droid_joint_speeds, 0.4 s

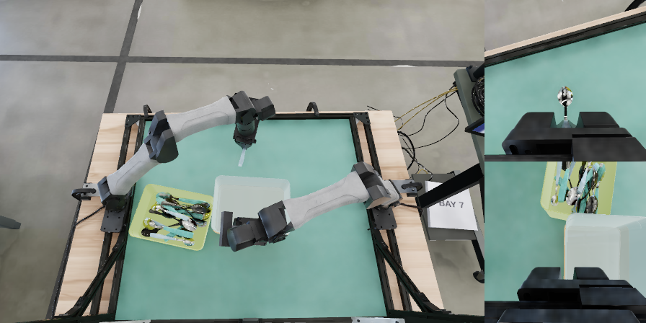R joints 14 128 114 -60 15 19, -121 -16 101, 15 35 -92, 99 -6 14, 1. L joints 28 145 140 -77 -9 -51, 193 13 86, 20 -5 -98, -25 -97 0, 7. Camera -297 19 1019, 42 0 -91, -1 -100 -1

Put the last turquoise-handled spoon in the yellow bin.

[0.00, 0.01, 0.04, -0.03, 0.01, 0.01, 0.57, -0.03, -0.08, 0.27, -0.36, 0.00, 0.02, 1.00]
